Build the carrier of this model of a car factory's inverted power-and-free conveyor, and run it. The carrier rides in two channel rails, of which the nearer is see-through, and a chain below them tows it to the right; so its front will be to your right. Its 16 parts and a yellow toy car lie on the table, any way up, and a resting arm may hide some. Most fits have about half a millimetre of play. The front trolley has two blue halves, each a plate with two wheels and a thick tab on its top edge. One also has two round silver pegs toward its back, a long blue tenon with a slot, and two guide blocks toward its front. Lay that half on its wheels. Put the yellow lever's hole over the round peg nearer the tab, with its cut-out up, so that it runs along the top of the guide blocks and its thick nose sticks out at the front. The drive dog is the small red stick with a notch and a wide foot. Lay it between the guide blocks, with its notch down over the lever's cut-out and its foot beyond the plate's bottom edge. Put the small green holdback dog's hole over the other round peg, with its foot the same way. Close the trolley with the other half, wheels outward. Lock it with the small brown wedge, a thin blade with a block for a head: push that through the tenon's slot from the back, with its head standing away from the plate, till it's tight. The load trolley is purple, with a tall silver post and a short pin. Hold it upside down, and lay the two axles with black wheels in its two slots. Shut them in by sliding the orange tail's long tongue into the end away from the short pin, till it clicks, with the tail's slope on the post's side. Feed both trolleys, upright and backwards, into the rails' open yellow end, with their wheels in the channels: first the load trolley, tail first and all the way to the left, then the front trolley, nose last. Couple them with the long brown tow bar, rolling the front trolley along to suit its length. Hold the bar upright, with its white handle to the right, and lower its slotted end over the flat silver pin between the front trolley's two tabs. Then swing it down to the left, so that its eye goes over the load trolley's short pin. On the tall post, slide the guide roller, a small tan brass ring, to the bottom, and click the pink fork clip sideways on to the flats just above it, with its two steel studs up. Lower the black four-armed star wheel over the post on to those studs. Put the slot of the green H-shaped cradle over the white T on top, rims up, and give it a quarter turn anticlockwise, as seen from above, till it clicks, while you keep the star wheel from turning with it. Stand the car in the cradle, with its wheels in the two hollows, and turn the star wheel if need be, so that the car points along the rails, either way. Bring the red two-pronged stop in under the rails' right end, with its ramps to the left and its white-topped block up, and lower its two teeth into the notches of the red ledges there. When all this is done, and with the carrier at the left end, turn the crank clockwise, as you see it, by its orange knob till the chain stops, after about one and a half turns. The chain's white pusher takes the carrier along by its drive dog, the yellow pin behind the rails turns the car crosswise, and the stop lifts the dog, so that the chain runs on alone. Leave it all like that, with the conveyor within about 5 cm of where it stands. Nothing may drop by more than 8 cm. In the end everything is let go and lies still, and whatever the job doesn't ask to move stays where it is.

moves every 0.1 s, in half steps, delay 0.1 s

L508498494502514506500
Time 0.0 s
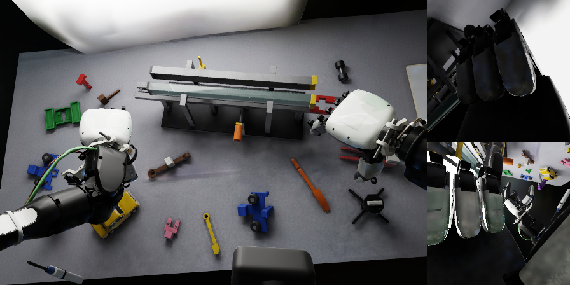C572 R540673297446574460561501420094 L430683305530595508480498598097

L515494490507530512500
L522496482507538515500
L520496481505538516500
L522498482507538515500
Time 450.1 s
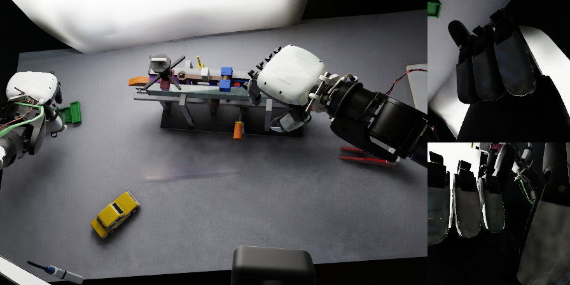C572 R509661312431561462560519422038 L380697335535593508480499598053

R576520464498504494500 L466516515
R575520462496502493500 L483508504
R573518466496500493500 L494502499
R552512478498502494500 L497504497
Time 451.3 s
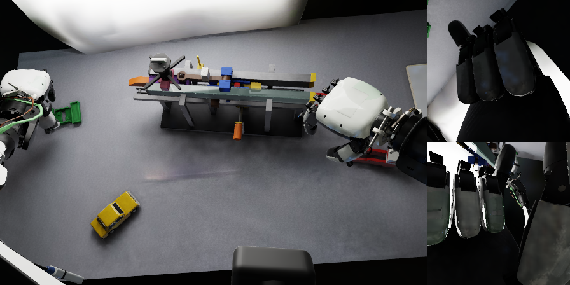C572 R532667301436565460560511421038 L376700337534594507478500598053

R514504491497500497500
R514502491
R512500496
R506500498
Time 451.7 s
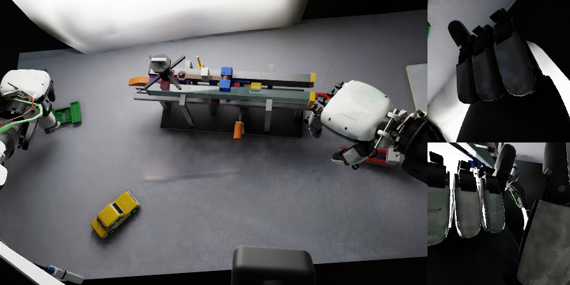C572 R534668299436565459560509421038 L376700337534594507478500598053

hold
hold
hold
hold
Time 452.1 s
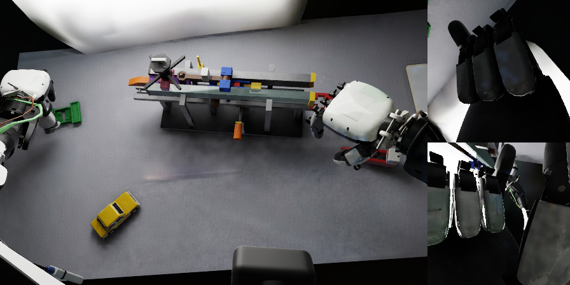C572 R535668299436565459560509421038 L376700337534594507478500598053

L501516502
L503528500
L504536499
L504530499
L503524500
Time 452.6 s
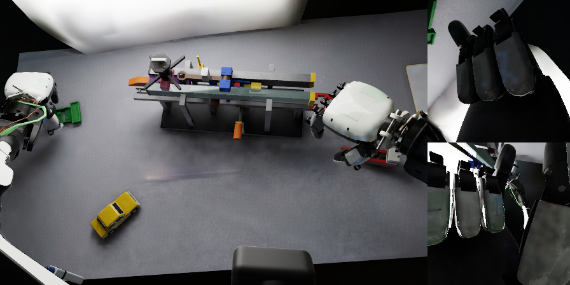C572 R535668299436565459560509421038 L376705337534594507478501598053

L501518502
L501518502
L500514500
L500514500
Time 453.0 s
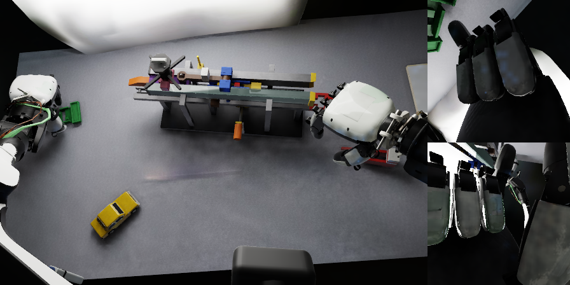C572 R535668299436565459560509421038 L376708337534594507478501598053

L500514500
L502512499503500500492
L502510499503500500492
L503506500500500500494
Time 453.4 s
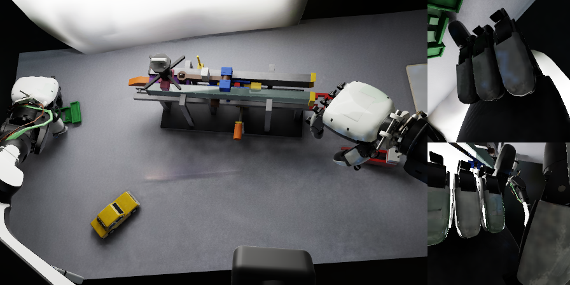C572 R535668299436565459560509421038 L376709338533594508478499598051

L503504500
hold
hold
hold
L503504500
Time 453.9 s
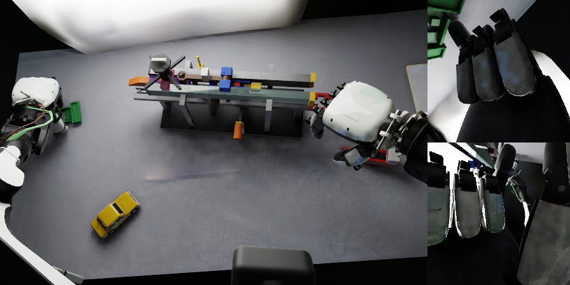C572 R535668299436565459560509421038 L376709337533594508478500598049

L500504500
L502506499
L502506499
L500500500
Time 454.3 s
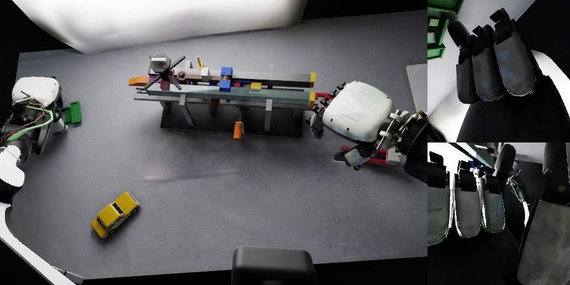C572 R535668299436565459560509421038 L376709338533594508478499598048

hold
hold
hold
L500500500500500500460
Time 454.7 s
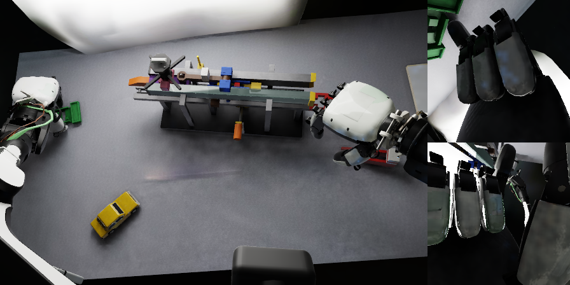C572 R535668299436565459560509421038 L376709338533594508479499598048

L500500500500500500460
L500500500500500500463
L500500500500500500463
L500500500501500502463
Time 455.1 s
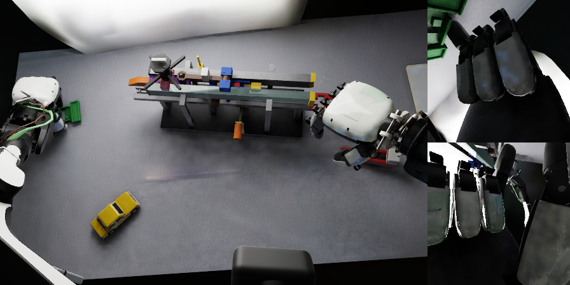C572 R535668299436565459560509421038 L376709338533594508479499598040

L500488500
L501474502
L500452500
L495428504
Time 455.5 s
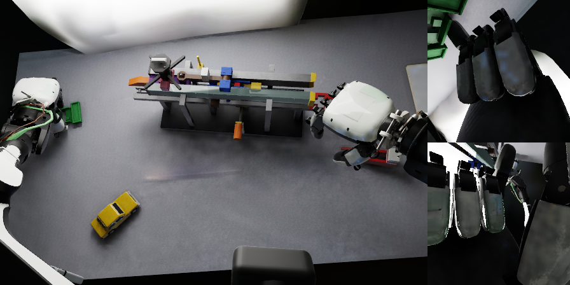C572 R535668299436565459560509421038 L377708336534594506478501598040

L494442508
L492466509
L497488505
hold
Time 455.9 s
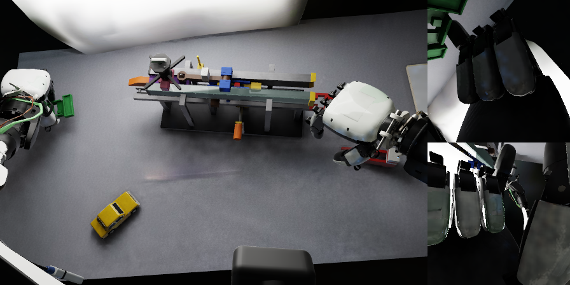C572 R535668299436565459560509421038 L376700338533594508478499598040

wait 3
R482488507512494496500
R465476513523488494500
R446466516531484493500
R436464513532482492500
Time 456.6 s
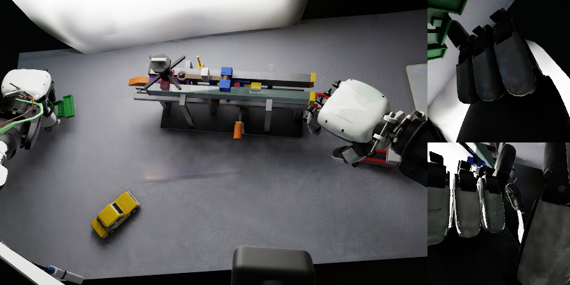C572 R531665301443574464566515426038 L376700338532594508479499598040

R435466512532482489500
R435468512531482488500
R436470513531482488500 L512476506494496499490
R433472513533482486500 L529454510492494499490
